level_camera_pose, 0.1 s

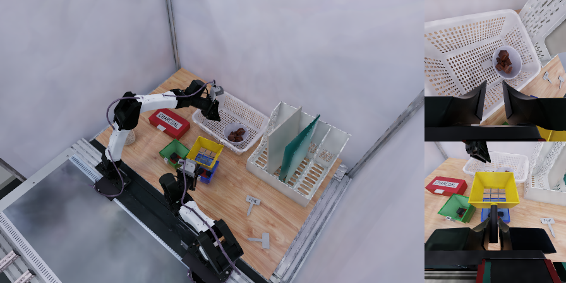R -78 1069 547, 40 25 88, 91 0 -42, 17. L 25 1091 870, 82 56 9, 32 -33 -89, 34. Camera 1235, 0 84 55, 100 0 0
R480767387540525588591500458017 L506773467582556509532467411034

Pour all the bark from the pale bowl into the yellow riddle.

R480767387540525588591500458000 L512774472587549507523471407034
